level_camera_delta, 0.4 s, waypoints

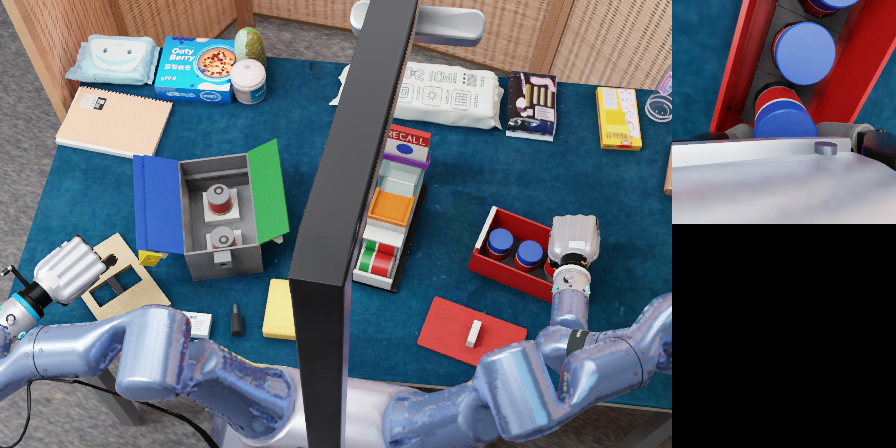R 420 1378 693, 0 99 12, 8 -12 99, 46, tips -23 73 136, -29 136 135, -29 83 76, -47 87 73, -63 88 64. L -425 1326 636, 15 95 28, 77 -29 56, 27, tips 32 84 133, 38 131 132, 36 85 76, 53 87 71, 71 91 66. Camera 1463, 0 87 48, 100 0 0

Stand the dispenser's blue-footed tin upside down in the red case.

R500500500500500500475t500500500i500500500m500500500r500500500l500500500 L507593532474497522498t500500500i500500500
